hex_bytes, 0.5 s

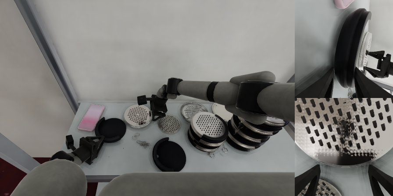R 46 598 478, -26 96 -3, -11 0 99, 69. L -191 597 324, 44 42 79, 20 -91 37, 28. Base. Camera 618, 2 71 71, 100 -2 0

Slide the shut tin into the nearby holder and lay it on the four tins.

8D582685F7F77FE7E63A1800800800800800800FFF800800800
